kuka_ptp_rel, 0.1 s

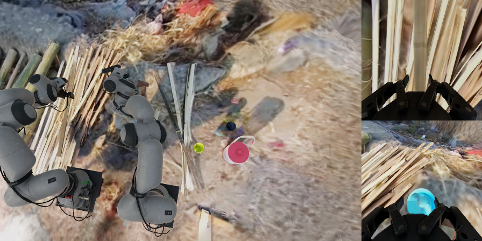R joints 6 77 35 -63 -81 156 46, 750 185 182, 54 22 -81, 48 -88 7, 89. L joints 31 58 -1 -96 1 156 22, 561 581 74, 4 1 -100, 13 -99 0, 65. Camera 201 -361 1450, 23 4 -97, 17 -98 0

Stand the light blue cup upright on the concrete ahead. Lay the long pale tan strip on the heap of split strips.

R: PTP_REL {A1 -0.85, A2 -3.23, A3 -0.64, A4 -3.62, A5 -0.41, A6 0.03, A7 3.04}
R: GRIP(88.9)
L: PTP_REL {A1 -0.03, A2 -1.47, A3 -0.02, A4 -0.97, A5 -0.02, A6 -0.45, A7 -0.04}
L: GRIP(64.2)
